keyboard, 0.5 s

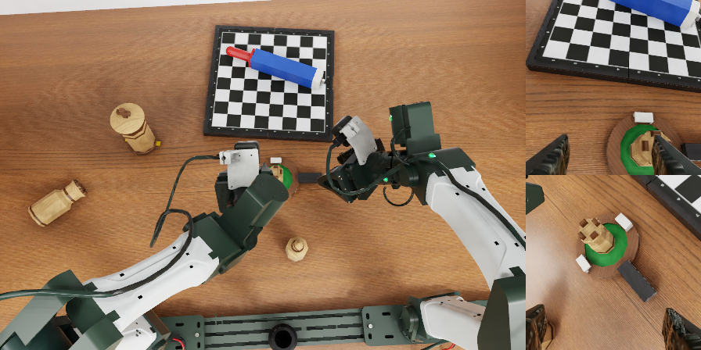R 121 774 277, -66 72 22, 61 34 72, 70. L -35 784 283, 6 59 81, 99 -11 1, 51. Camera 895, -1 94 33, 100 1 0

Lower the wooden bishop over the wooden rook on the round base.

R> a12 r11 s62 i4 q5 l8 L> a43 f9 w14 i3 e3 l3
